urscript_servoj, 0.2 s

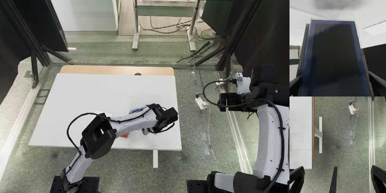R joints -12 77 97 -84 -6 -11, 274 -349 305, 45 1 -90, 1 -100 -1, 98. L joints -58 126 103 -72 -56 88, 332 34 127, 68 48 -56, -54 84 6, 86. Camera -109 -2 903, 57 1 -82, 3 -100 1
servoj([-0.2097, 1.3492, 1.6954, -1.4669, -0.1037, -0.1896]) # right
rq_move(0) # right
servoj([-1.0187, 2.2032, 1.7938, -1.2537, -0.9687, 1.5289]) # left
rq_move(33) # left

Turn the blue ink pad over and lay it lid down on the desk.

servoj([-1.0366, 2.2496, 1.7572, -1.1148, -1.0833, 1.4982]) # left
rq_move(40) # left
